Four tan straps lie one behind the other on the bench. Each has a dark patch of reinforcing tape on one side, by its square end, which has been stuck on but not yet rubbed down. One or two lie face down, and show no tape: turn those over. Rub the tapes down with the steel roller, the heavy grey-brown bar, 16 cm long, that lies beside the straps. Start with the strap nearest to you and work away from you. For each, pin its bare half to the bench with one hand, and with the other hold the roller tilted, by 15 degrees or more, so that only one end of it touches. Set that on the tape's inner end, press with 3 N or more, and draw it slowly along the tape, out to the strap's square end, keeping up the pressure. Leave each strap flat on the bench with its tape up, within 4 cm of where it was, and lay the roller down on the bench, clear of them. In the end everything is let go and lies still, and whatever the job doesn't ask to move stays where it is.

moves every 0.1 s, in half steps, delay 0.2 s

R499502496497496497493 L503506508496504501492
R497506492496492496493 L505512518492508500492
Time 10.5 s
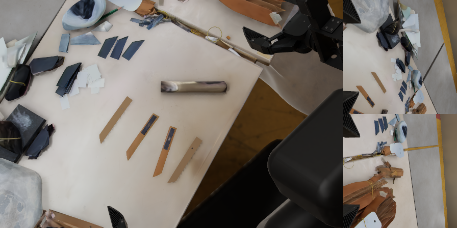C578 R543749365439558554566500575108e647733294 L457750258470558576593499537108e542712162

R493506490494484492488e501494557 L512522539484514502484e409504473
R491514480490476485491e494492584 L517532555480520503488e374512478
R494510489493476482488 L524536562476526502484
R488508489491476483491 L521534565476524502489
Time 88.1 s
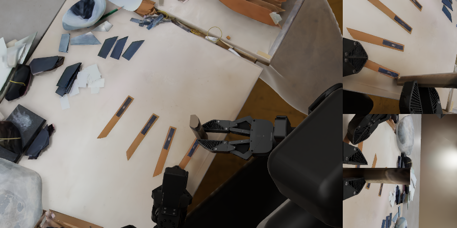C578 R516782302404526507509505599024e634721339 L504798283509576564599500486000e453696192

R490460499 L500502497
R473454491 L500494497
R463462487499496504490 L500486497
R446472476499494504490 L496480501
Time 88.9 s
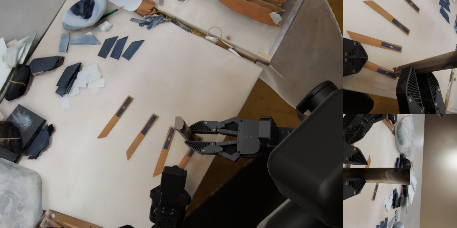C578 R507778299404529506508505600024e629722341 L503794282509577563599500485000e453693190

R456482477499496504490e479520488 L470498508
R463484481499496504490e484516488 L476498505500496500500
R471484484497498506490 L479498505
R481488485 L489500503
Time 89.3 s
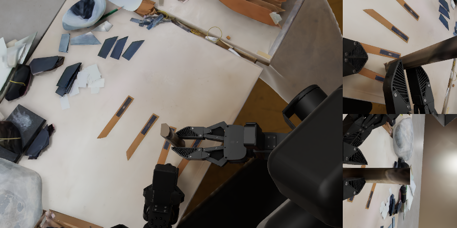C578 R501778296404529504506504600024e625725339 L498794283508577563599500489000e453691189

R483488486 L489500503
R483488486499498501490 L489500503501498501500
R481484488 L487500504
R481480488499496504490 L489502503
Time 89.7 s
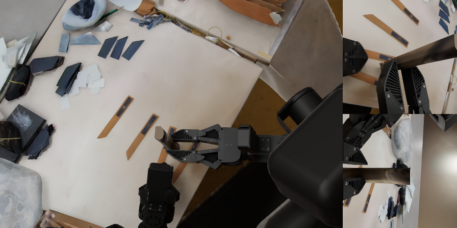C578 R499779295405529504505504600024e623727338 L496794284507577564599500489000e453691189

R480480489499496507490 L490502502500498500500
R483482489497498506490 L489500503
R483482489 L489500503
R484482490 L493500502
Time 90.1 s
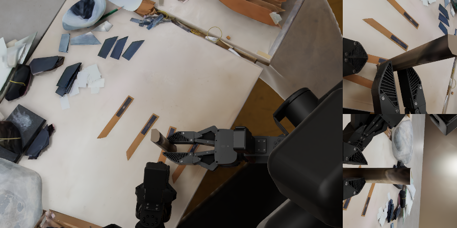C578 R497779294404529503504505600024e621728338 L495794284506577564600500490000e453691189

R490484493
R491486494
R491486494
R491486494
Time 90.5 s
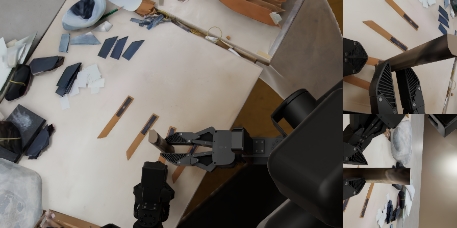C578 R496779293404529503504505600024e621728338 L494794285506577564600500490000e453690188

R491484494
R493486496
R496490496
R497494497
hold
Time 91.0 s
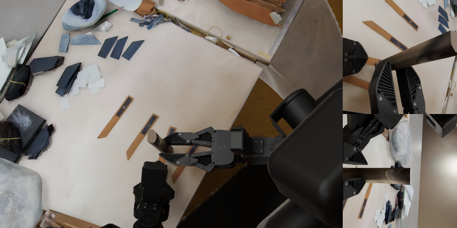C578 R495777293404528502504505600024e620728337 L494794285506577564600500491000e453690188

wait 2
R500506497 L500508500
R500514497 L500516500
R503522500 L503518500
R504524499 L503516500
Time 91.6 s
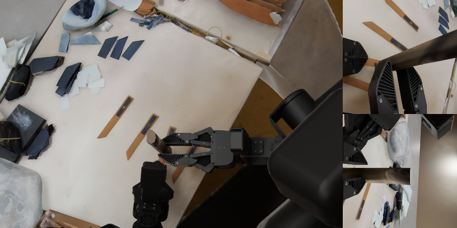C578 R494777292404526502504506600024e620729337 L493795285506577564600500491000e453691189

R504522499 L503512500
R503520497 L504510499
R504518499 L504508499
R504514496 L504508501
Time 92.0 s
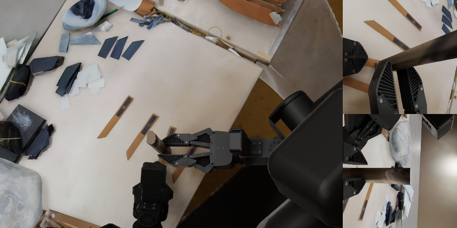C578 R494780293404527502504506600024e619729336 L493798285506577564600500491000e453692190

R504514499 L504506501
R504514499 L504504499
R506512500 L503504497
R506510503 L503504497
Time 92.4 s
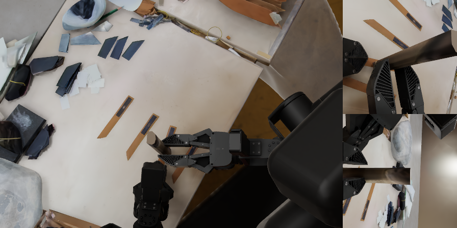C578 R494782293404527502504506600024e619730335 L493798285506576564600500491000e453693191

R507510507 L503504497
R509512514 L503504497
R510512518 L503504497
R510512521 L503504497
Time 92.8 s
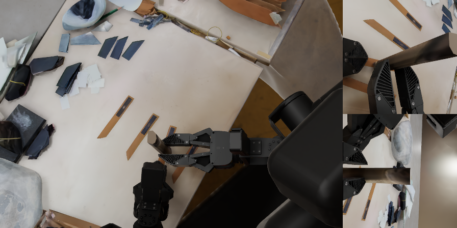C578 R495782293404526501503506600024e620730336 L493798285506576564600500491000e453693191

R510512524 L503504497
R510512524 L503504497
R510512524 L503504497
R510512524 L503504497
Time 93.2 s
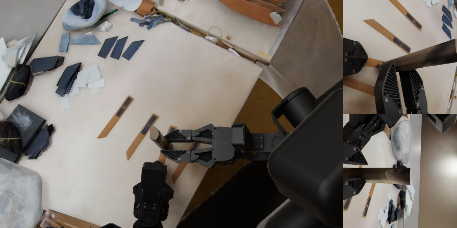C578 R496782295403526501503506600024e621729336 L493798285506576564600500491000e453693191

R510512524 L503504497
R512512525 L503504497
R510512527 L503504497
R509512525 L503504497
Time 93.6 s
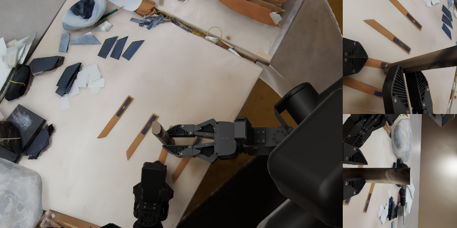C578 R497782299403526501503506600024e622727338 L493798285506576564600500491000e453693191

R510512524 L503504497
R512512525 L503504497
R512512525 L503504497
R510512527 L503504497
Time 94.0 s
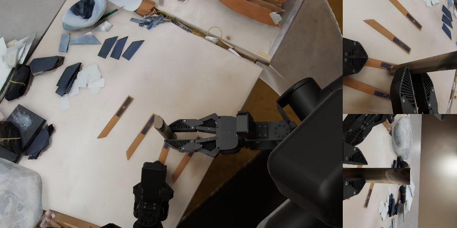C578 R498782302403526501503506600024e624726339 L493798285506576564600500491000e453693191

R510512524 L503504497
R509512522 L503504497
R509512520 L503504497
R509512520e514498497 L503504497
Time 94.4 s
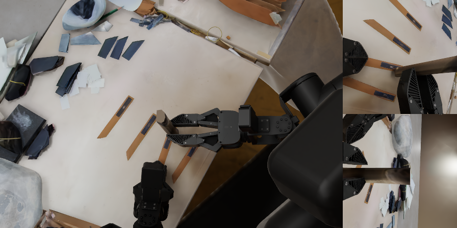C578 R499782305403526501503506600024e625725340 L493798285506576564600500491000e453693191

R509512520e514498497 L503504497
R509512517 L503504497
R509512511 L503504497
R507512510 L503504497
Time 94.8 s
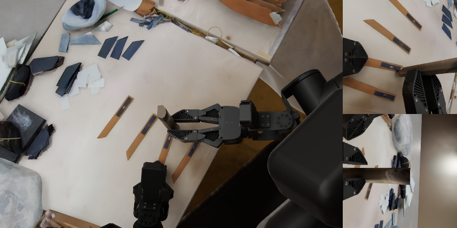C578 R499782307403526501503506600024e626724340 L493798285506576564600500491000e453693191

R507512507 L503504497
R507512507 L503504497
R507512507 L503504497
R507510507 L503504497
R506510506 L503504497
R504510504 L503504497
R504510504 L503504497
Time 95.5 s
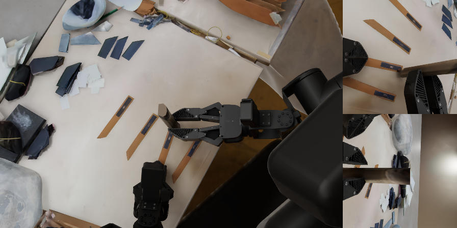C578 R500782308403526501503506600024e627724340 L493798285506576564600500491000e453693191

R504500504 L503504497
R504492504 L503504497
R500478503 L503502497
R493462499 L503500497
R479454493 L501492499
R469454489500498506490 L500484497
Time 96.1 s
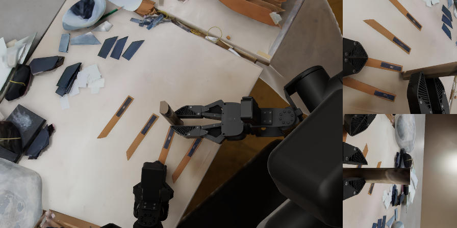C578 R501782310405530503505505600024e627723341 L493798285506576564600500491000e453692190

R449466481500500506490 L492478506
R432470470499502507490 L487476510
R423476462499504507490 L468484525501502499500
R427480466499504507490 L457492530501504499500
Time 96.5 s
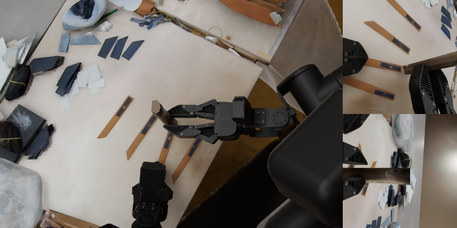C578 R494779307405530505506504600024e623724341 L492795285506577564600500491000e453691189

R446480473497500506490e466528475 L458496526
R464480482e481518482 L468496522500502503500
R476482485499502504490 L471498522
R477482483 L469496523501504501500
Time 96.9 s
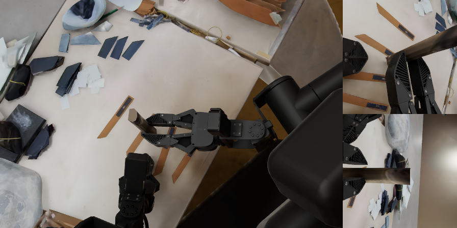C578 R484779304405529507509505600024e615730337 L485794289508577563599499489000e452689190

R479480485500498506490 L476498519
R481482488 L480500514
R484480490 L490498510
R489478492497498506490 L492498509
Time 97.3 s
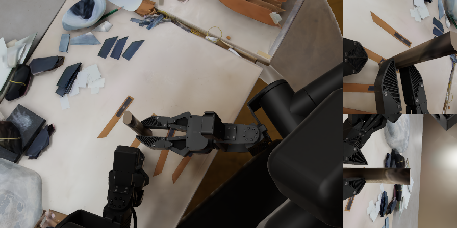C578 R482779302405530508510504599024e614731335 L480794293508577564599500487000e451689191

R490478493497500506490 L492498509
R490478493 L492498509500502500500
R490480490 L494498509
R493484493 L493498510
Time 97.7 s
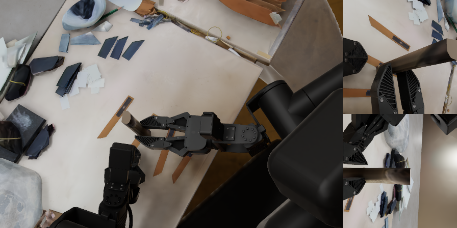C578 R481779302405529508510505599024e613731335 L478794294509577564599500487000e451689192

R496488496 L492500509
R497492497 L493500507
R499496499 L497498506
L501496504
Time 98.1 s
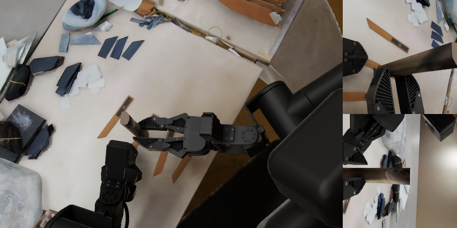C578 R481777301404528508509506599024e613731335 L476794295509577563599500486000e451689193

L501498504
hold
hold
hold
hold
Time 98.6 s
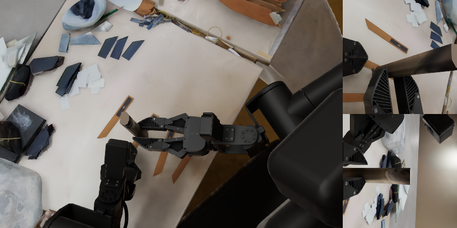C578 R481777301404527508510506599024e613732335 L476794295509577564599500486000e451689193

R500508500 L501508501
R499518501 L501516501
R501524499 L503518500
R503524497 L503518497
R503520497 L503514497
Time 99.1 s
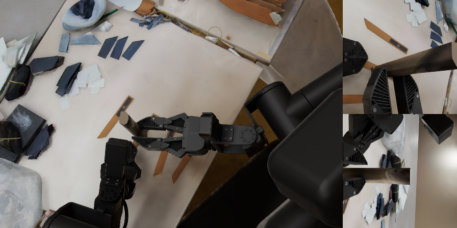C578 R480779302404527508510505599024e612732334 L476796296509577564599500486000e451690194

R504520496 L501512496
R504516496 L501510496
R503514494 L503510497
R503512497 L503506497
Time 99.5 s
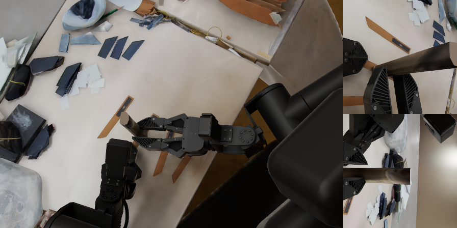C578 R480781302404527508510506599024e612733333 L476798296509577564599500486000e451691195

R504512496 L503504497
R504512499 L503504494
R506510500 L503504494
R509510506 L501504496
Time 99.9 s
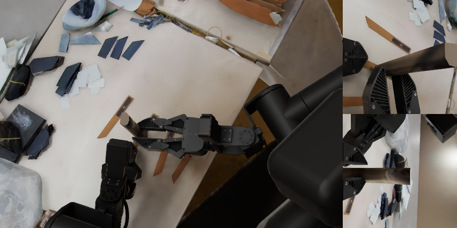C578 R480782302404527508510506599024e612733333 L476798296509576564599500486000e451691195

R513512510 L501504496
R514512514 L501504496
R516514515 L501504496
R517514517 L503504497
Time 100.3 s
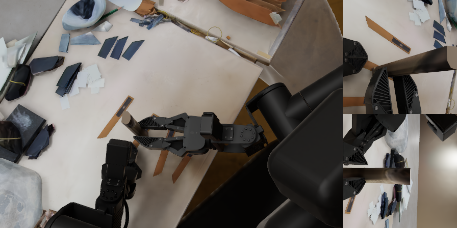C578 R481782303404526507509506599024e613733333 L476798296509576564599500486000e451691195

R517514517 L503504497
R516514518 L501504496
R516514518 L501504496
R516514518 L503504497
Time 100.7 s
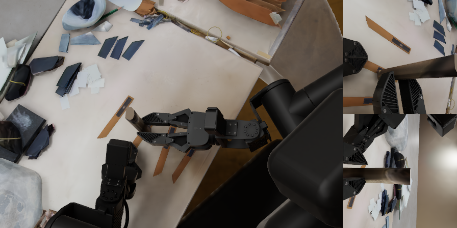C578 R483782306404526507509506599024e615732334 L476798296509576564599500486000e451691195

R516514518 L503504497
R516514518 L501504496
R517512519 L501502496
R516512521 L503502497
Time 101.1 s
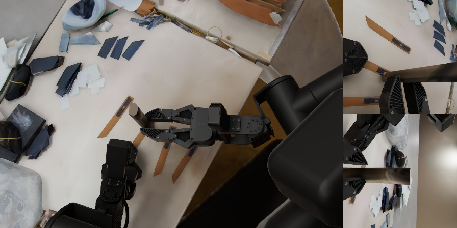C578 R484782308404525507509506599024e616731335 L476798296509576564599500486000e451691195

R516514521 L503504497
R514514520 L501504496
R516514521 L501504496
R514512520 L503504497
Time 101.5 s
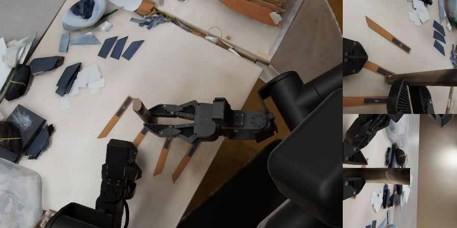C578 R486782311404525507509506599024e618729336 L476798296509576564599500486000e451691195

R514514520 L503504497
R513514515e514498497 L501504496
R513514515e515500495 L501504496
R514514514 L503504497
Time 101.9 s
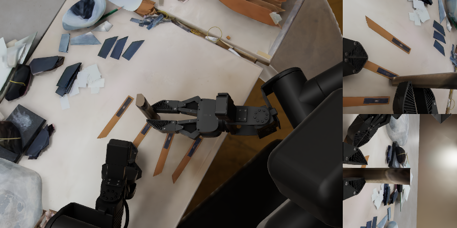C578 R488782313404526507509506599024e620729337 L476798296509576564599500486000e451691195

R514514511 L503504497
R511512508 L501504496
R510512507 L501504496
R507514504 L503504497
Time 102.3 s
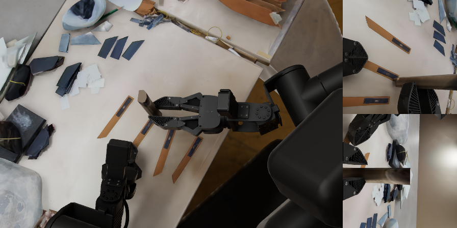C578 R489782315404526507509506599024e621728337 L476798296509576564599500486000e451691195

R507514504 L503504497
R509512503 L501504496
R509512503 L501504496
R506512503 L503504497
R504512501 L503504497
R504510501 L501504496
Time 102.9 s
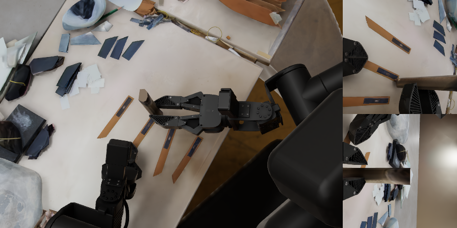C578 R489782315404526507509506599024e622728337 L476798296509576564599500486000e451691195

R504510501 L501504496
R504500501 L503502497
R504492504 L501504496
R499476504 L501502496
R492460503 L503500497
R473454499 L501490499
